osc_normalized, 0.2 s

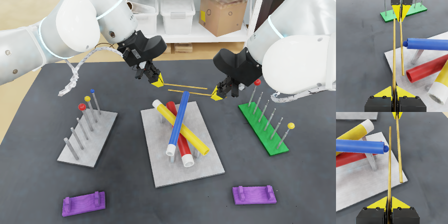R 687 -129 84, 9 48 -87, 98 -21 -1, 3. L 737 45 98, -9 -48 -87, -98 20 -1, 4. Camera 183 23 592, 66 -1 -75, -2 -100 -1

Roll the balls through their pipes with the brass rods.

[0.000, 0.000, 0.000, 0.000, 0.000, 0.000, 1.00, -0.006, 0.000, -0.015, 0.000, 0.000, 0.000, 1.00]
